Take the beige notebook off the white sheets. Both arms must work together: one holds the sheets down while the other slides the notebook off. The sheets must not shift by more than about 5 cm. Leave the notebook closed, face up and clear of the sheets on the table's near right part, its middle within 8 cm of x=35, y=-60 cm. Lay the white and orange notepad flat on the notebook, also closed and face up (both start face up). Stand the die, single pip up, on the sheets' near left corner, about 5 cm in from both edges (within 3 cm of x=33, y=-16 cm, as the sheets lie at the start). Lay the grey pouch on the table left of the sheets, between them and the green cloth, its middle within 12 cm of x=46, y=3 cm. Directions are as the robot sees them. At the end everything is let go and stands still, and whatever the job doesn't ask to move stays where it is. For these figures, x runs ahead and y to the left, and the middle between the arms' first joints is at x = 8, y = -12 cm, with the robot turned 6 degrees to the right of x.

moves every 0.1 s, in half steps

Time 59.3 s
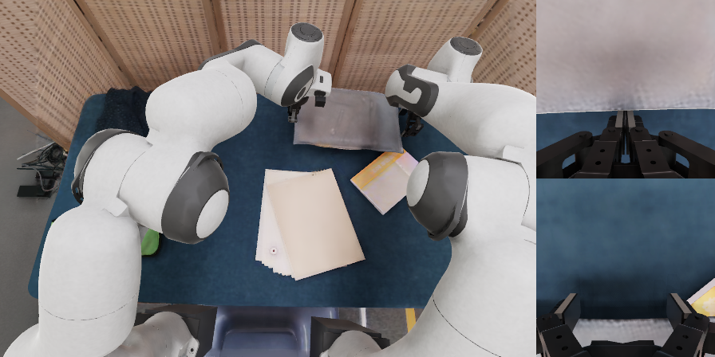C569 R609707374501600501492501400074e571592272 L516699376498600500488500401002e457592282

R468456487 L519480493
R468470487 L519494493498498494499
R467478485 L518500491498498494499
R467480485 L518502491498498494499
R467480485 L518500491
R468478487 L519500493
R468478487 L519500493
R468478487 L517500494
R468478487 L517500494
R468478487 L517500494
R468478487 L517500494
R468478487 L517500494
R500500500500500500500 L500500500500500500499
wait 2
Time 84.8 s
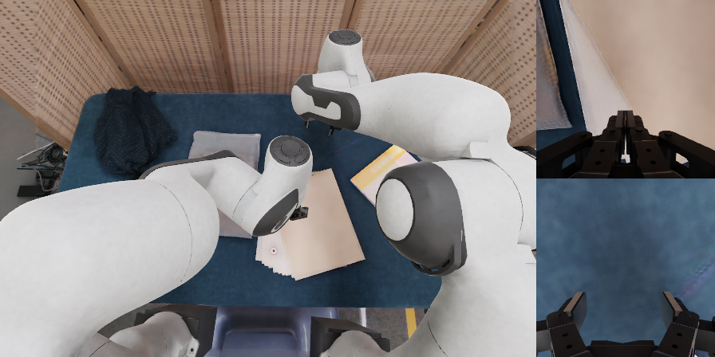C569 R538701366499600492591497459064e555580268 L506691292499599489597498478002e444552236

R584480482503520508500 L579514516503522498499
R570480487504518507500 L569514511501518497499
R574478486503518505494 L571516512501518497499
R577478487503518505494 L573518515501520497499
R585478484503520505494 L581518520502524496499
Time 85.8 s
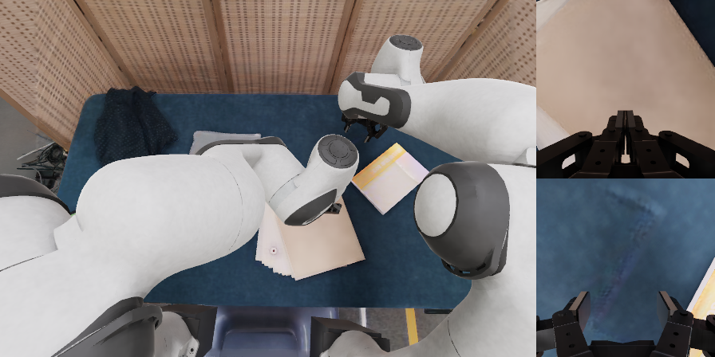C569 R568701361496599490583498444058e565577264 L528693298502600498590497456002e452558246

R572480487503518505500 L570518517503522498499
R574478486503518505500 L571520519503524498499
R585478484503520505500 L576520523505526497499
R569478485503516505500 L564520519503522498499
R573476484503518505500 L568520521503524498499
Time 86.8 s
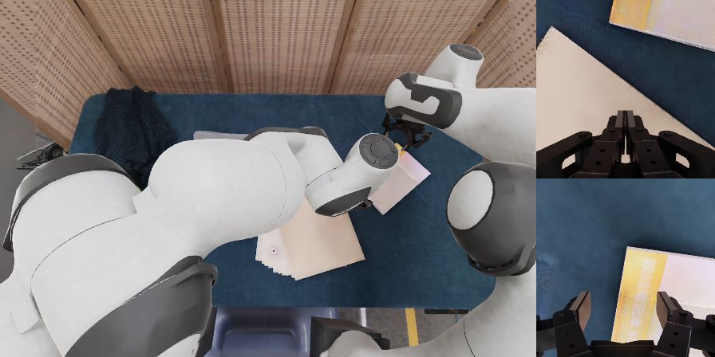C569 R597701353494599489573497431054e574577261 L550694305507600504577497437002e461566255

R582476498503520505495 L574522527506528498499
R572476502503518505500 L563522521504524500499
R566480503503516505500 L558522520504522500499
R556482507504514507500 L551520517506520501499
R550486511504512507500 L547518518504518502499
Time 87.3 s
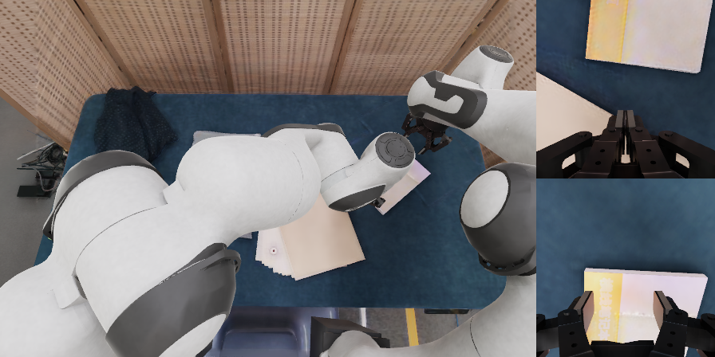C569 R609699350493599489567496426052e578577259 L560695308510599507570498429002e466571258

R545488514504512507500 L542516514504516502499
R538490516503510505500 L536516512504514502499
R532492517503510505500 L528516511502514503499
R529492519505508504500 L524516508502514503499
R528492518505508504500 L523516509502512503499
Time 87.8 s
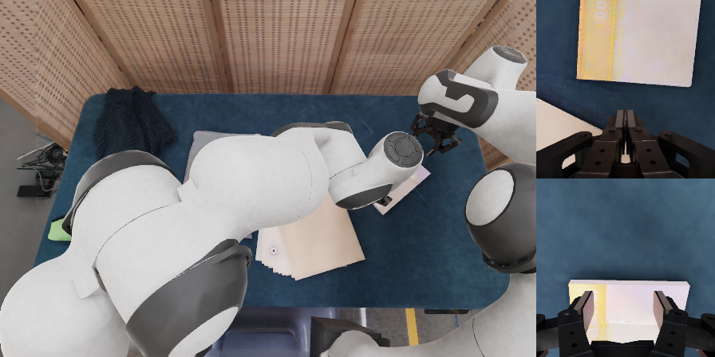C569 R615699349492599488565496424052e580578259 L565695310512599509567499425002e468574259

R528492518506508506500 L521516508502512503499
R530490517506510506500 L523516507502512503499
R525490517504508507500 L520516506502510503499
R521490518503508505500 L517514504500510504499
R515490519505506504500 L511514502500508504499
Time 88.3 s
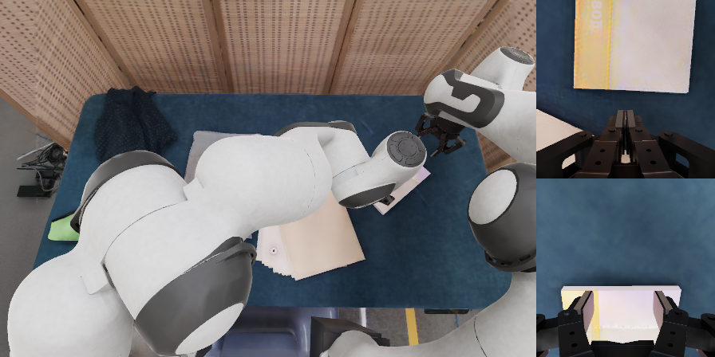C569 R618699348491599488564496423052e581578259 L567696311512599509565499424002e469575260

R511492521505506504500 L508514502500508504499
R509492522505506504500 L507514503500508504499
R509490522505506504500 L507514500500508504499
R509492518505504504500 L507512500500506504499
R508494512 L506508498
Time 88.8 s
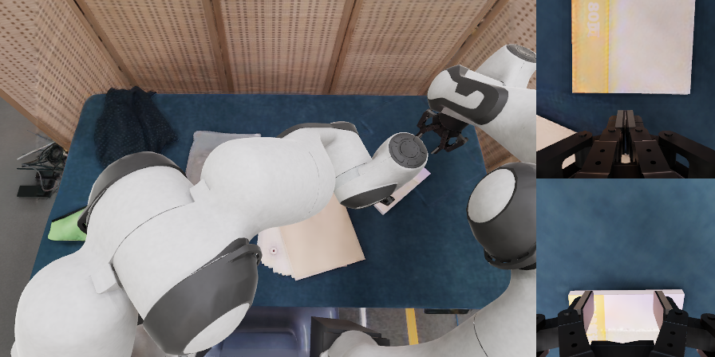C569 R619698351490599490562499421052e581579260 L568697311511599510563500422002e471576260

R503498505 L503504498
hold
L497498502
L496496500
L497498499
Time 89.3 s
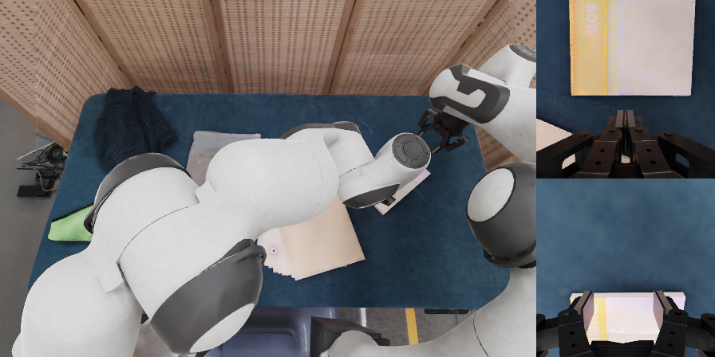C569 R619698351489599491562500421052e582580260 L568698312510599510562501422002e472577260

L498498497
L498498497
L498498497
L498498497
L498498497
R500520496 L498518494
R497538492 L501536490
R498538494 L502536492
R498548494 L504546491498500497499
R497548495502498499500 L507546493
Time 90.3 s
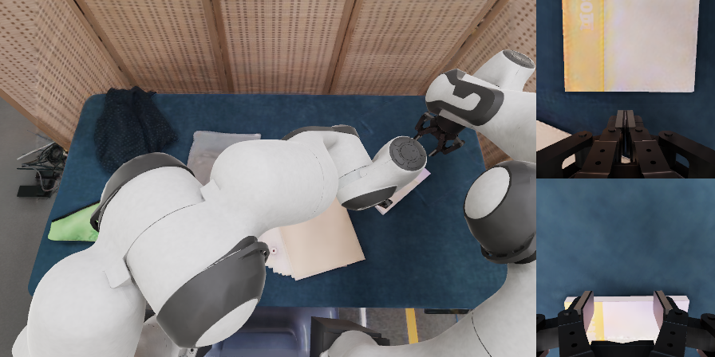C569 R618703350488599490562499421052e582582261 L568702310509599508562500422002e472579261

R498544497 L510544496
R498532497 L508532497
R501526497 L509528499
R501522497 L510522501
R501516497 L510516501
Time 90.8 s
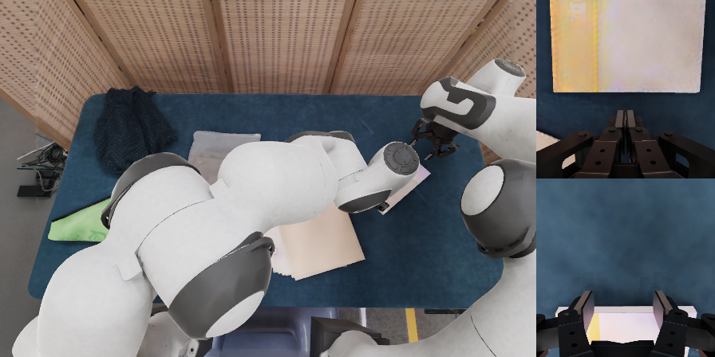C569 R618708350488599489562499422052e583584263 L568707310510599507562499422002e474581262

R502518499 L511518502
R500520500 L509522504
R500524500 L509524504
R500526500 L509528504
R500520500 L511522502
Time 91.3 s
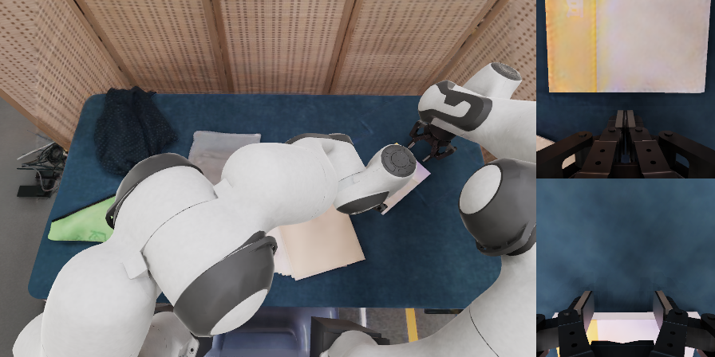C569 R618711350488599489562499422052e584585264 L567710309510599507562499422002e475582262

R502514499 L512516504
R503508501 L512510504
R503504501 L513508506
R501504502 L513506506
R501504502 L513506506
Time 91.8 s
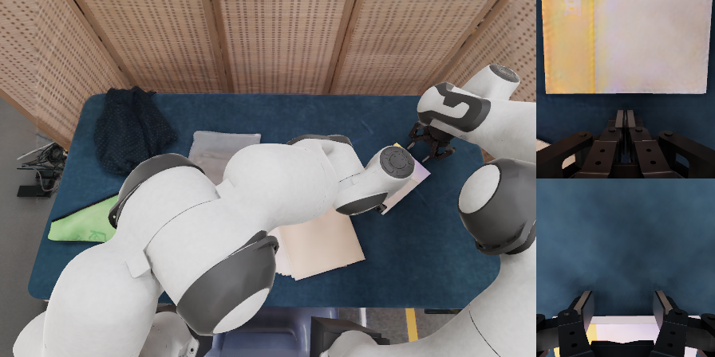C569 R618712350488599490562499422052e584586264 L568711309511599507562499422002e475583263

R500504500 L510506505
R500504496 L507506503
R500502496 L504504502
R500500496
hold
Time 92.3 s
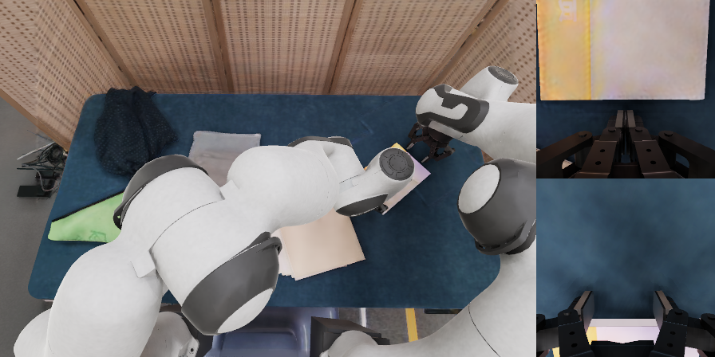C569 R618713350489599491562500422052e584586264 L569712310512599508562499421002e476584263

hold
hold
hold
hold
L498504501
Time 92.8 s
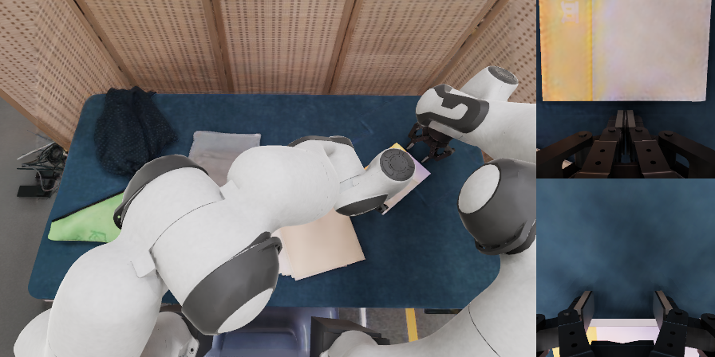C569 R618713350489599491562500422052e584586264 L569712310512599508562499422002e476584263

R500498496 L500508500
R497496495 L502510503
R495496492 L506510506
R491496489 L510508508
R488496489 L513506509
R488496489 L513506509
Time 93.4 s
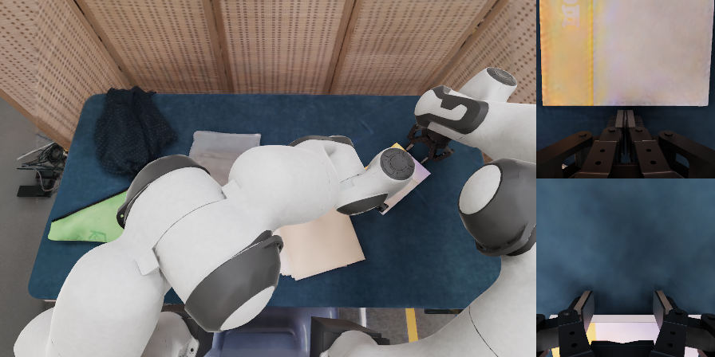C569 R617713349489599491563500422052e583585263 L570712311512599509562499422002e476585263

R488496489 L513506509
R489496490 L513506509
R489496490 L512506507
R488496489 L511506510
R485496488 L514504510
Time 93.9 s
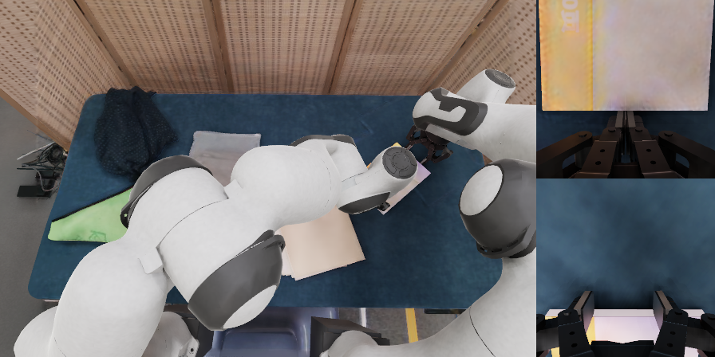C569 R616713348489599492563500422052e583584263 L571712311512599509563499422002e477586263

R485496488 L514504510
R487496487 L514504510
R487496487 L514504510
R487496487 L513504509
R487498487 L511504510
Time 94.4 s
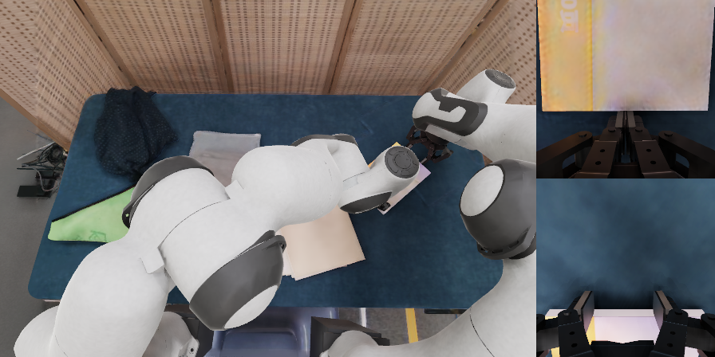C569 R616712348490599492563500422052e582583263 L571712312511599508563500422002e477586263

R487498487 L511504510
R487500487 L511504510
R487502487 L511504510
R487504487 L511504510
R487504487 L511504510
R487504487 L511504510
R487504487 L511504510
R487504487 L511504510
R487500487 L511498510
R487496487 L511492510
R487488487 L511484510
R487482487 L511476510
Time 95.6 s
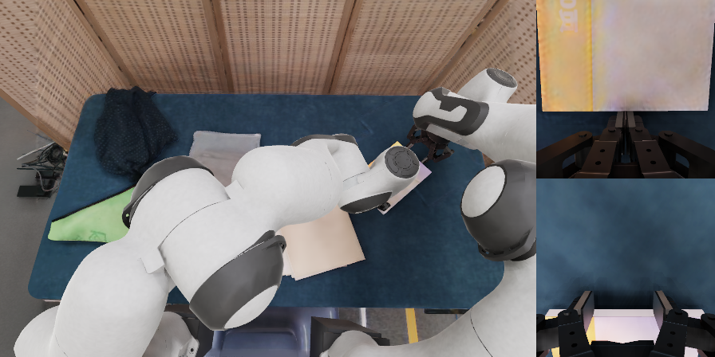C569 R616711348490599493563500422052e582582262 L571712311510599508563500422002e477586263

R487472487 L511462510
R487464487 L512450511
R487458487 L512438511
R487456487494502502500 L511428510
R486464485494502502500 L509426506
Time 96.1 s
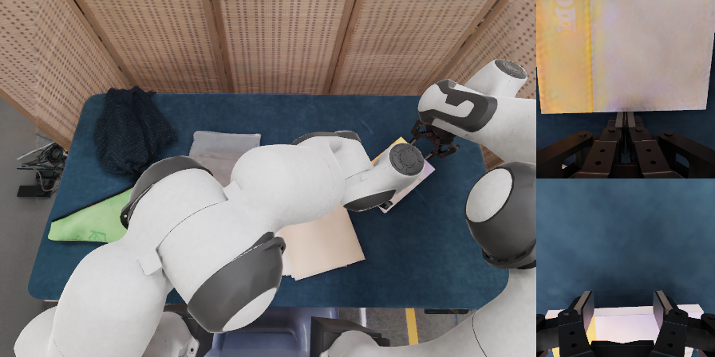C569 R616704349491599493563501422052e581579260 L571709312509599509563501422002e477585263

R485472484494502502500 L508430505
R485486484493502504500 L508442505
R484498482493502504500 L507452503
R484506482493502504500 L507460503497500495499
R484508482493502504500 L507464503497500495499
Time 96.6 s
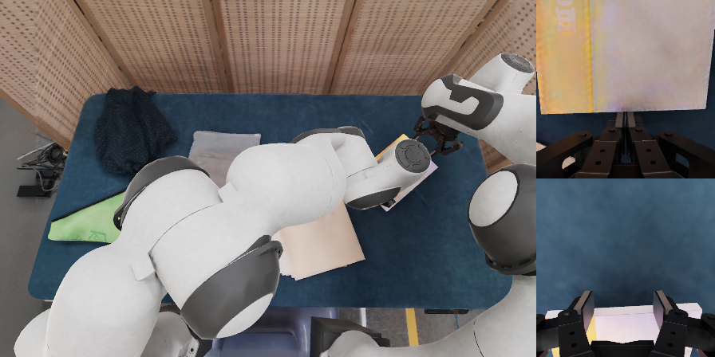C569 R616700349491599494563501422052e580577258 L571706312508599509562502422002e476583262

R485508484493502504500 L508464502497500495499
R485506484493502504500 L509462504497500492499
R486506485493502504500 L509462504497500492499
R486506485493502504500 L509462504497500492499
R486506485493502504500 L509462504497500492499
R486506485493502504500 L509462504497500492499
R486506485493502504500 L509462504497500492499
R486506485493502504500 L509462504497500492499
R486506485493502504500 L509462504497500492499
R486506485493502504500 L509462504497500492499
R486506485493502504500 L509462504497500492499
R483508485493502504500 L506460501497502492499
R481510481493502504500 L500460500497502492499
R476512477493504504500 L491458496497504492499
R469514474493506504500 L482456495497504492499
R463514471493508504500 L471454492497506492499
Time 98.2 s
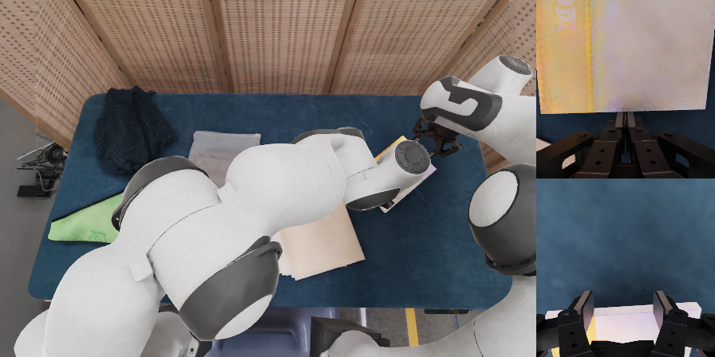C569 R615701347491599493562500422052e580576258 L570706311507599509562503422002e475582261

R457514470495508503500 L463454490497508492499
R450510466497508502500 L455454488498510489499
R445506462497510502500 L448458486498510489499
R436504455498512504500 L439460482498512489499
R431500451498514504500 L433462481498512489499
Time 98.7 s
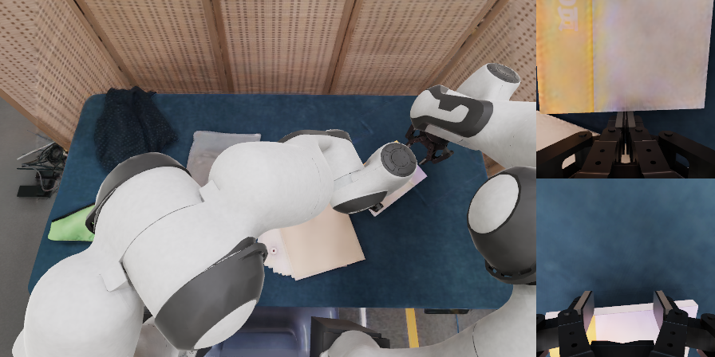C569 R609703343491599492558499419052e577573256 L562705309507599508558503419002e471577260

R423500447498514504500 L426462476498514489499
R417498444499516506500 L422462474498516489499
R409498439499518506500 L414462472498516489499
R404498438500520507500 L409460468498516489499
R399498434500520507500 L404460469499518491499
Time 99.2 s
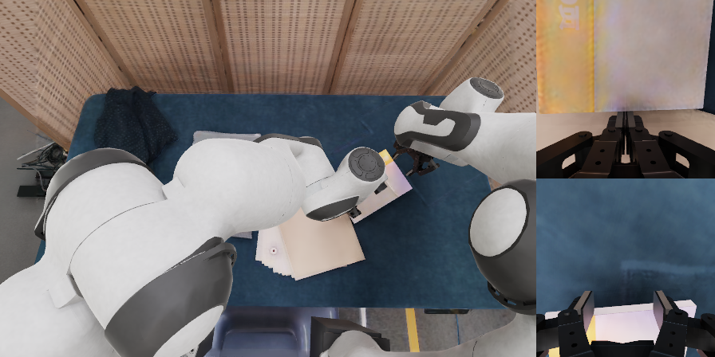C569 R598703334491599493551498414052e572567251 L547705305508599506550501414002e463570258

R396498433499520506500 L403460467501518490499
R415498448499516506500 L425462472501514490499
R414496450499516506500 L425462472501514490499
R411498450500518507500 L425464472501514490499
R422498459500516507500 L439464475501514490499
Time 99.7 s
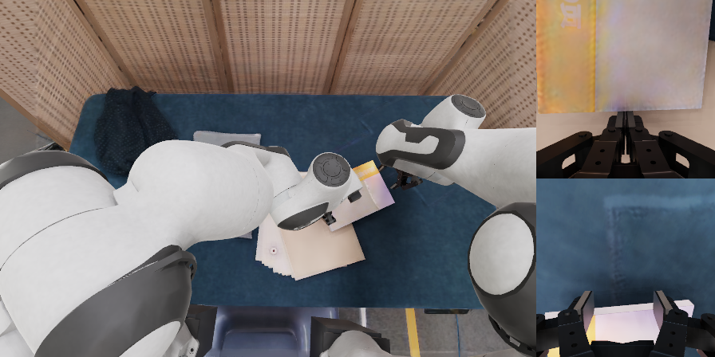C569 R585703324490599493544498410052e567561245 L531704301509600504542499409002e455563255

R416498457500518504500 L432466475504514491499
R409498454500518504500 L426466473504514491499
R417496463500516504500 L437466476504512491499
R410496460500516504500 L429468474505514492499
R407494457500518504500 L425468474506514491499
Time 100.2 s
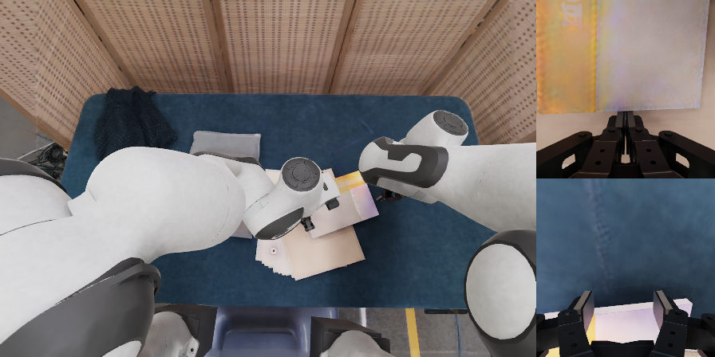C569 R574703315490599494536498407052e562557240 L519704296510599501535498406002e449559251

R418496464502516506500 L437468479506512491499
R415496464500516504500 L434470478507514493499
R418498464500516504500 L436472481507514493499
R433498476500514504500 L453474485507512496499
R442508487502510503500 L465486489508508495499
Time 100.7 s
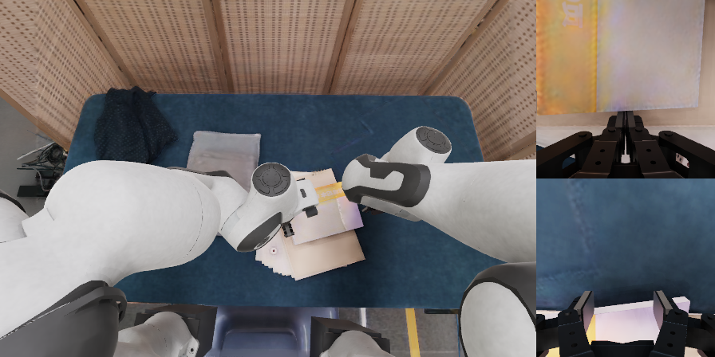C569 R564704307489599494529498404052e558555235 L507704293512599500527497404002e444556246

R452516495502508503500 L476496492508504495499
R460522504502506503500 L487504491507502496499
R463526509500504504500 L492508495507502496499
R466528514500504504500 L496510500505502497499
R470530519500504504500 L500514500505502497499
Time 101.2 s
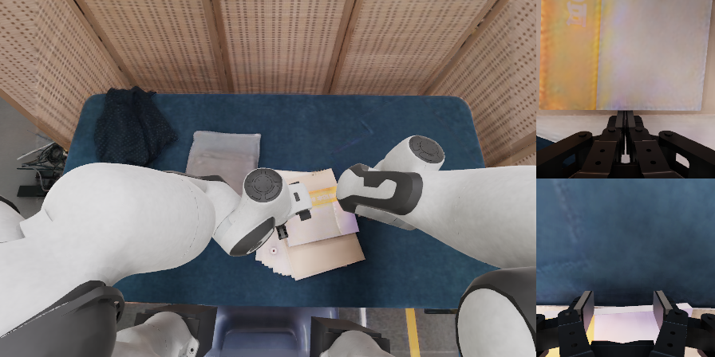C569 R562706304490599495528498404052e557555235 L504705293512599502526498404002e444556246

R471534521500504507500 L503516498
R472536523500504507500 L506518494
R478530526500504507500 L503516493
R485524529500504504500 L499512491
R490516533 L495506492
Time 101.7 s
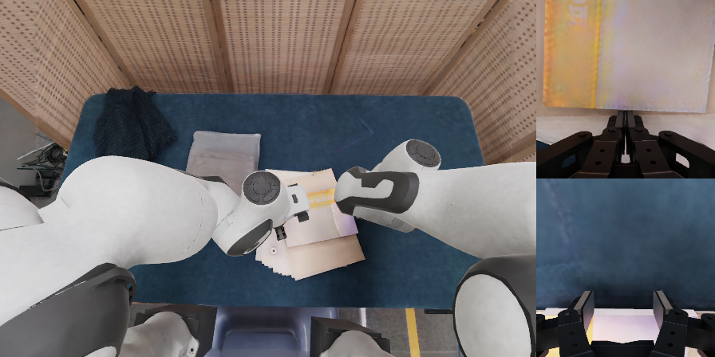C569 R562709303489599495527498404052e558556237 L504709292512599502526499403002e445557249

R495510534 L489504490
R499508536 L486502490
R499508536 L486502490
R499508536 L486502490
R499508536 L486502490
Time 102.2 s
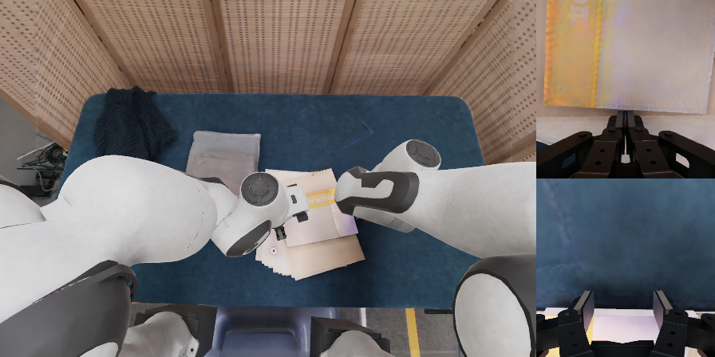C569 R562709303489599495527498404052e558556238 L504709293513599503526499404002e445557249

R499508536 L485502488
R498508534 L485502488
R499506532 L484502486
R500504522 L484504486
R501502513 L484502489
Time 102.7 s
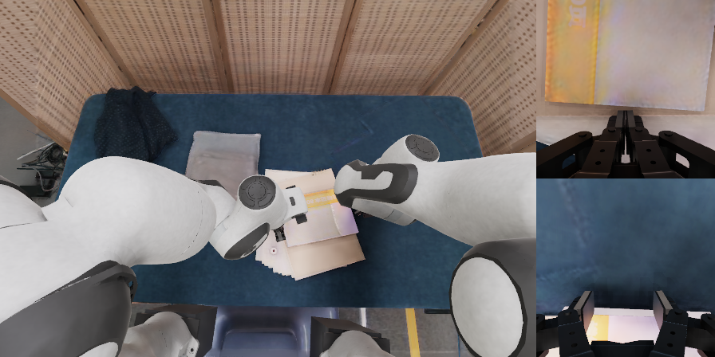C569 R561710308487599495526499403052e559557240 L503709292514599503526499404002e445557249

R502500503 L488500493
R503496498 L493496500
R502496496 L496494505
R502494496 L496492505
R501494494 L496492505
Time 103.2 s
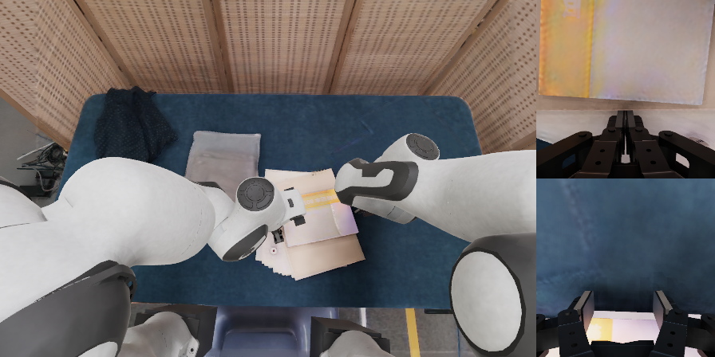C569 R561711308487599495526499403052e559558241 L502710291514599503527499404002e445557249

R500494496 L498494504
R500494496 L500496500
R500494496
R500494496 L500500496
R501494494 L500500496
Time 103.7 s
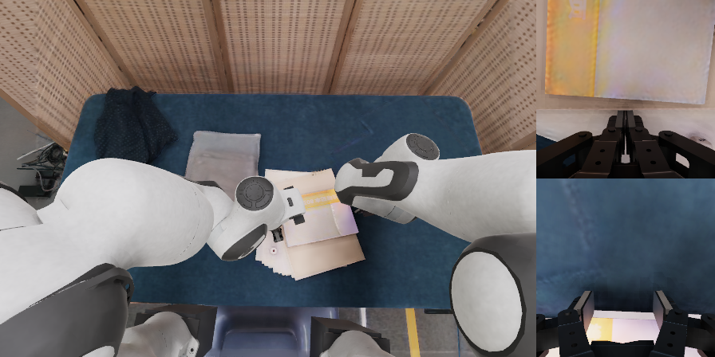C569 R561710308487599495526499403052e559558241 L502709291514599504526500404002e444557249

R501496494
R501496494
R501498494
R501498494
R500500496
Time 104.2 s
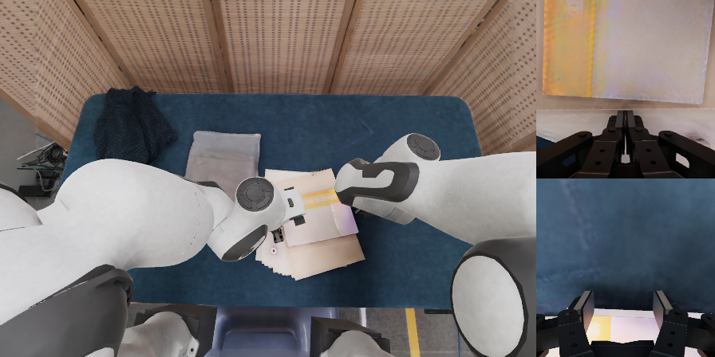C569 R561710308487599495526499403052e559557240 L502709291514599504526500403002e444557249

hold
hold
hold
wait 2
R508494505 L493488500
R516488506 L485476498
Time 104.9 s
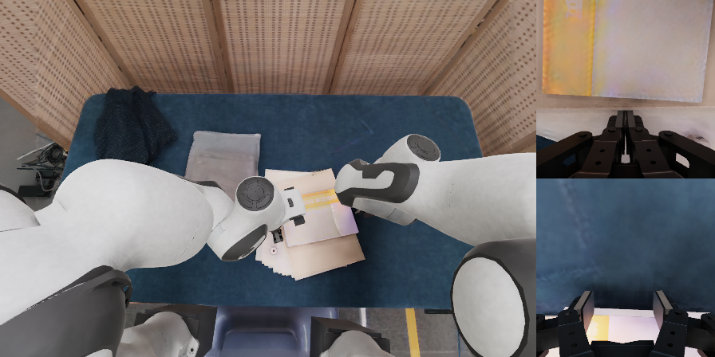C569 R562710308487599495526499403052e559557240 L502709291513599503525499403002e444556247

R519472507 L482452502
R519458507 L480430506
R509446506 L484438520499484503499
R499440506 L488452534497468507499
R484446501 L497476547494454509514
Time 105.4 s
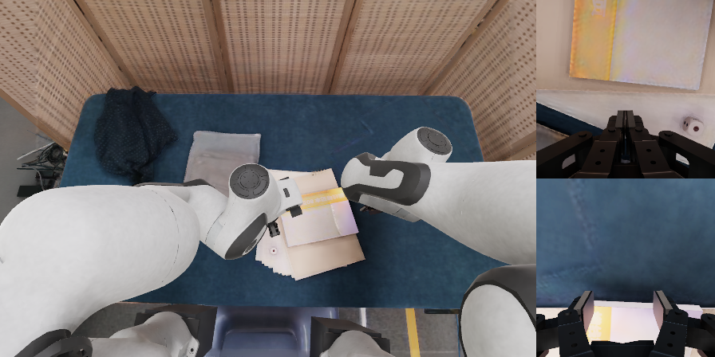C569 R563702308487599496526499403052e558554234 L498699294511599503533499406002e440552238

R471454495 L510492557488448508500
R450472489 L518504569487446506507
R435488484 L524512575485444507495
R426498481500504496500 L530522573484444505500
R424504482500504496500 L533528571483444506500
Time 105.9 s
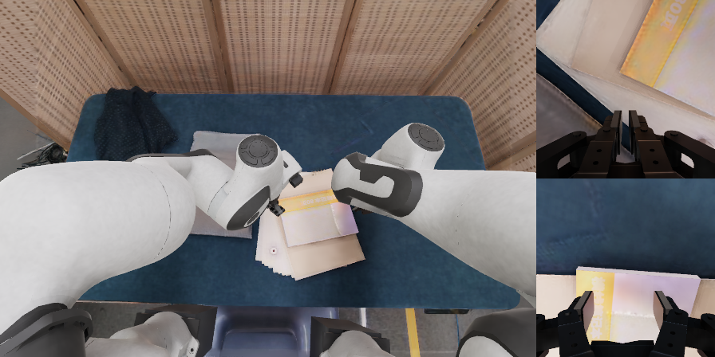C569 R555698306487599495528499404052e554552229 L496696305504600500562497422008e440553242

R425504483501504494500 L534532573483446506506
R429504486501506494500 L533534574484446508506
R432502486502506496500 L532534577484446508509
R432502486502506496500 L530536578485446510500
R432502486502506496500 L529536579485446510506
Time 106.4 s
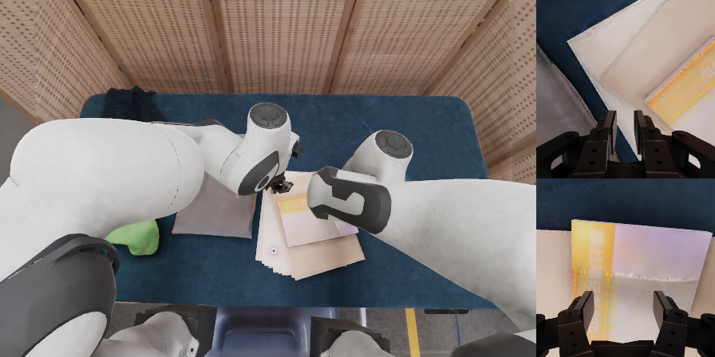C569 R541699303488599495529499404052e550552227 L498696316501600492585495447017e441558252

R430502487502506496500 L527536580486446511500
R430502487502506496500 L524536579486444511505
R430502487502506496500 L524538579486444511500
R430502487504506495500 L526544574488446510505
R430502487504506495500 L528550570488450510500
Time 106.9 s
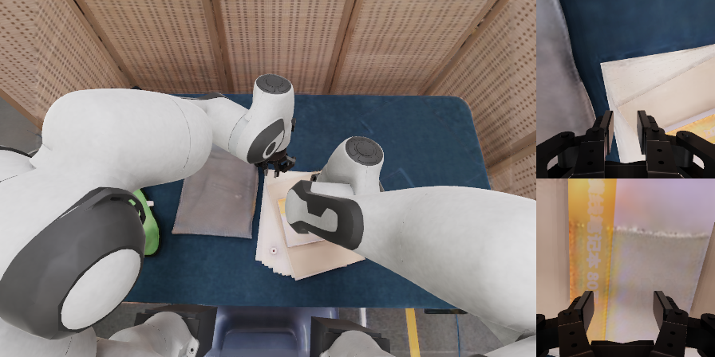C569 R529699300489599495528498404052e547551227 L499697328499599484598498478024e443564262

R430502487504506495500 L528570551490464506500
R430502487504504495500 L527584535493476504500
R430502487504504495500 L525582520494486502500
R431502489503504493500 L522574512497490502500
R431504489503504493500 L520558513500492500500
